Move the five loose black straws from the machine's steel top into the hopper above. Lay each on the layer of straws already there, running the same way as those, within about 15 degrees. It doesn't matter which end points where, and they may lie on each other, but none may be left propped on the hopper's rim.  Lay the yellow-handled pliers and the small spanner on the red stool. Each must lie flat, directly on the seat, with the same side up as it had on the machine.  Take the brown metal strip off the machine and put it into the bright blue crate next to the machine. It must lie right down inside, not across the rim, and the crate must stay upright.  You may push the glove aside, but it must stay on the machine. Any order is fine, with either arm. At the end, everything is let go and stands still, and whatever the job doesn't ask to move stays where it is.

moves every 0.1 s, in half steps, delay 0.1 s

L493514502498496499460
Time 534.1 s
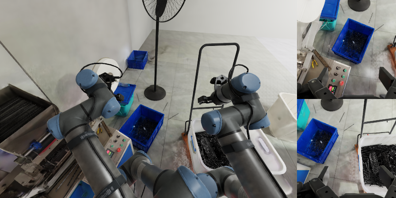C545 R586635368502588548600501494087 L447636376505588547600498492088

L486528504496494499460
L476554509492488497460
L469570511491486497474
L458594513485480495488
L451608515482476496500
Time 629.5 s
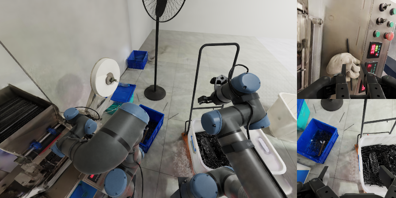C545 R586635368502588548600501494087 L389718354499600500597501476027

L498550518501492498500
L499536515501494498500
L500518506
L499510502
L501502498
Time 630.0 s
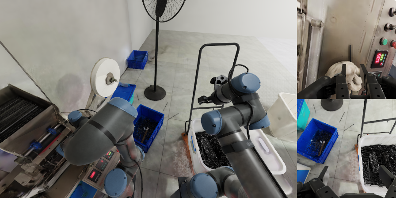C545 R586635368502588548600501494087 L388727357500600501598500481027

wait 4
L502518501
L502534501
L499566502
L499582502498498499500
L501598503
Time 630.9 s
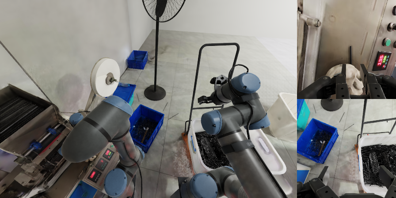C545 R586635368502588548600501494087 L388737357500600500598500482027

L502598501
L502586501
L500570500
L500546500
L501532498
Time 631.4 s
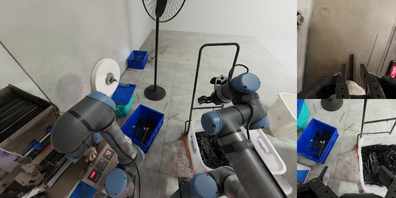C545 R586635368502588548600501494087 L388755358500600500598500482027

L501518498
L500514500
L502508501
hold
hold
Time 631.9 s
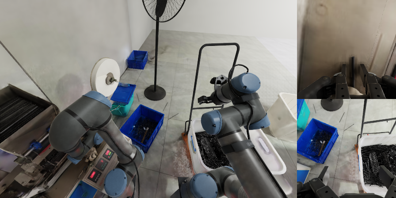C545 R586635368502588548600501494087 L388757357500600500598500482027

hold
hold
L500500500500500500474
L500500500500500500474
L500500500500500500475
L500500500500500500489
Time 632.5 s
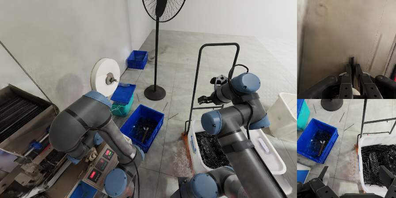C545 R586635368502588548600501494087 L388757358500600500598500482004

hold
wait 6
L503498516
L504496531
L510496560
L512498578
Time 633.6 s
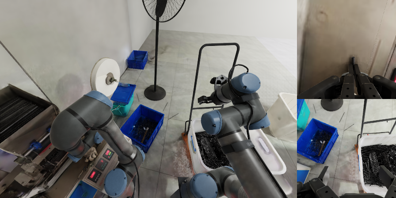C545 R586635368502588548600501494087 L389757362500600500598500482005

L517500594
L518500597
L523500596500504500497
L527498597500506500497
L535498592500512500496
